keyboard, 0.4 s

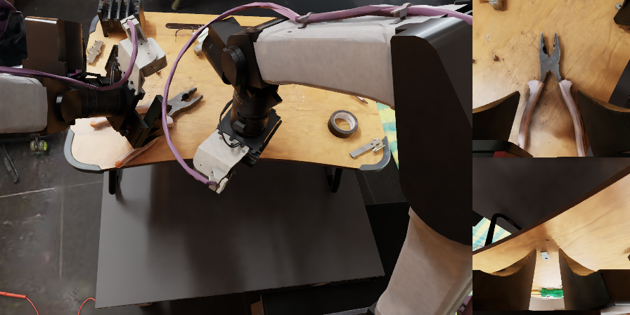R 75 526 311, 0 100 0, -85 0 53, 33. L -109 514 346, 66 57 49, 60 1 -80, 87. Camera 541, 8 89 45, 100 -9 0

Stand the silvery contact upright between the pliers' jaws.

R> d3 f3 s1 x6 L> f3 s2
